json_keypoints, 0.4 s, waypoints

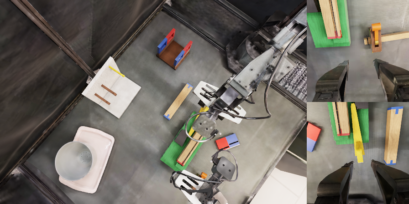R 19 -151 133, -3 9 -100, 100 2 -2, 28. L -87 73 113, 2 -1 -100, -100 -3 -2, 43. Camera 97 35 766, 12 -14 -98, -77 -64 0
{"right": {"points": [22.1, -161.5, 252.9, -5.0, -151.3, 134.0, 42.9, -150.3, 132.8]}, "left": {"points": [-89.8, 74.0, 233.2, -118.9, 72.0, 112.6, -55.8, 74.1, 113.9]}}

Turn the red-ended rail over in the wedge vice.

{"right": {"points": [34.3, -189.5, 261.3, 5.4, -164.8, 145.0, 53.6, -171.6, 141.8]}, "left": {"points": [-49.9, 36.2, 235.1, -79.3, 34.5, 114.5, -15.2, 36.8, 115.9]}}
